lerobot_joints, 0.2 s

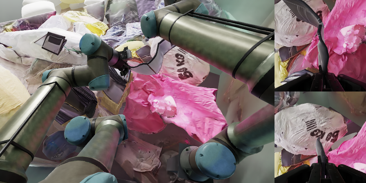R joints -48 -95 -96 -65 64 -83, 595 -81 440, 44 -19 -88, -79 -55 -28, 7. L joints -71 -57 -144 -46 66 -90, 387 151 343, 48 -26 -84, -86 -31 -40, 4. Camera -89 -19 867, 52 14 -84, 21 -98 -3
{"right_j1.pos": -48.3, "right_j2.pos": -95.2, "right_j3.pos": -96.4, "right_j4.pos": -65.4, "right_j5.pos": 64.3, "right_j6.pos": -82.6, "right_grip.pos": 8, "left_j1.pos": -71.3, "left_j2.pos": -56.9, "left_j3.pos": -143.6, "left_j4.pos": -45.5, "left_j5.pos": 66.3, "left_j6.pos": -90.3, "left_grip.pos": 4}

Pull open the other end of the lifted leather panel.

{"right_j1.pos": -48.3, "right_j2.pos": -95.5, "right_j3.pos": -95.1, "right_j4.pos": -67.2, "right_j5.pos": 65.9, "right_j6.pos": -91.5, "right_grip.pos": 0, "left_j1.pos": -70.4, "left_j2.pos": -52.9, "left_j3.pos": -141.9, "left_j4.pos": -53.3, "left_j5.pos": 69.5, "left_j6.pos": -97.5, "left_grip.pos": 0}
